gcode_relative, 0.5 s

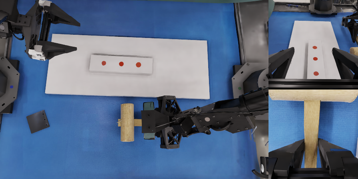R -116 -91 35, -1 41 -91, 100 4 1, 18. L 105 149 192, -6 -98 -17, -100 6 3, 65. Camera -138 -2 666, 20 -3 -98, 1 -100 4

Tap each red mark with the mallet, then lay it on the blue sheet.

T1 G91 G1 X0.5 Y0.4 Z-12.7 A0.0 B0.0 C0.0 S0.0
T2 G91 G1 X0.0 Y0.0 Z0.0 A0.0 B0.0 C0.0 S65.8
